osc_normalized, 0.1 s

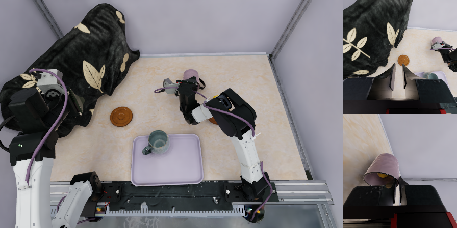R 508 -101 95, 99 -3 -14, 13 -21 97, 8. L 261 318 299, 93 -5 -37, -2 -100 9, 20. Camera -113 -17 855, 49 2 -87, 0 -100 -2

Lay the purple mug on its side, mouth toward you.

[0.004, 0.005, -0.055, -0.009, 0.008, 0.001, 1.00, 0.000, 0.000, 0.000, 0.000, 0.000, 0.000, 0.55]
